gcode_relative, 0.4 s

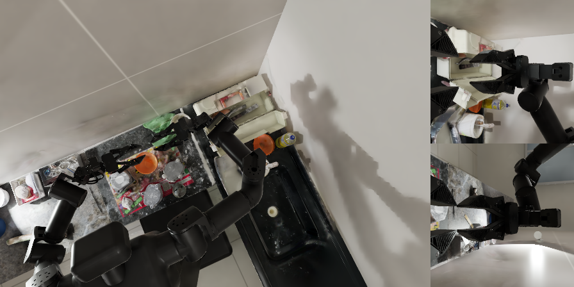R 380 -192 330, -3 98 -21, 100 3 0, 31. L 380 -122 320, 3 -96 -26, -100 -3 -1, 39. Camera 134 -370 1490, 13 -5 -99, -39 -92 0

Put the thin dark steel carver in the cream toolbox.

T1 G91 G1 X0.0 Y0.0 Z0.0 A0.0 B0.0 C0.0 S30.6
T2 G91 G1 X11.9 Y24.9 Z-1.0 A1.7 B-11.4 C-2.1 S40.2
